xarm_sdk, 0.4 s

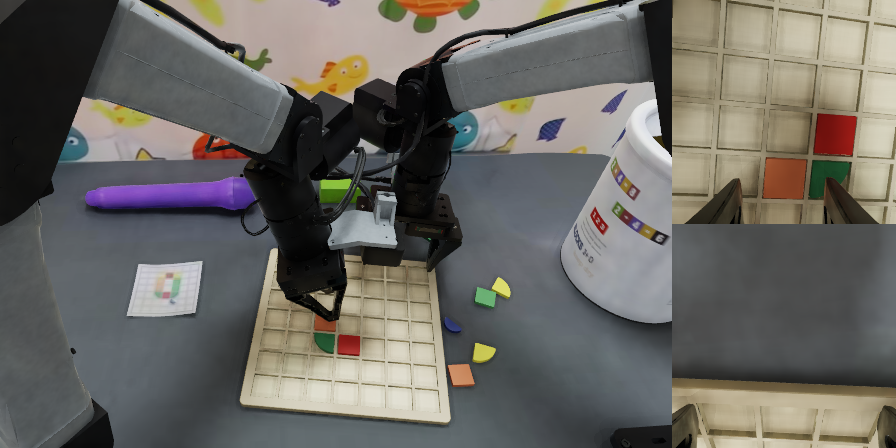R 281 -33 22, -15 8 -99, -15 -99 -5, 84. L 200 66 48, -13 -33 -94, -99 4 12, 41. Camera -151 123 521, 70 -11 -70, -9 -99 6
right.set_servo_cartesian([281.0, -33.2, 21.7, -176.8, 9.0, -8.3])
right.set_gripper_position(728)
left.set_servo_cartesian([200.5, 66.2, 47.7, 172.5, -19.3, -89.9])
left.set_gripper_position(355)

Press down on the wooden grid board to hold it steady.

right.set_servo_cartesian([281.4, -33.5, 22.4, -180.7, 12.1, -8.5])
right.set_gripper_position(726)
left.set_servo_cartesian([192.3, 94.1, 49.2, 166.3, -15.9, -69.9])
left.set_gripper_position(417)
